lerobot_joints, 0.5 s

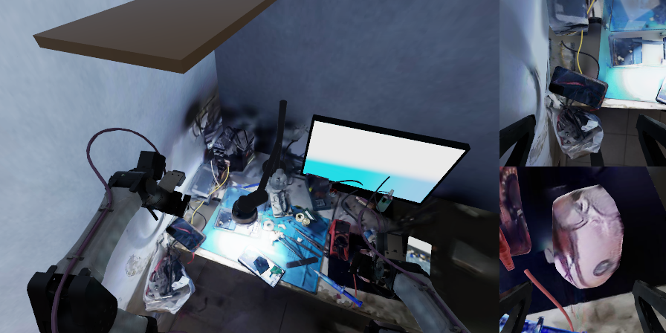R joints -10 60 26 -33 5 14, 211 -364 68, 35 -16 -92, -43 -90 -1, 89. L joints -4 86 83 -63 5 11, 343 275 240, 39 -11 -91, -26 -96 0, 89. Camera -95 20 879, 69 2 -72, 2 -100 -1
{"right_j1.pos": -10.3, "right_j2.pos": 60.3, "right_j3.pos": 25.9, "right_j4.pos": -33.3, "right_j5.pos": 5.5, "right_j6.pos": 14.4, "right_grip.pos": 100, "left_j1.pos": -3.6, "left_j2.pos": 85.7, "left_j3.pos": 82.6, "left_j4.pos": -63.3, "left_j5.pos": 4.7, "left_j6.pos": 10.8, "left_grip.pos": 100}

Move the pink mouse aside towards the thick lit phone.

{"right_j1.pos": -9.8, "right_j2.pos": 59.4, "right_j3.pos": 25.8, "right_j4.pos": -31.3, "right_j5.pos": 7.4, "right_j6.pos": 15.4, "right_grip.pos": 100, "left_j1.pos": -3.6, "left_j2.pos": 85.7, "left_j3.pos": 82.6, "left_j4.pos": -63.3, "left_j5.pos": 4.6, "left_j6.pos": 10.8, "left_grip.pos": 100}
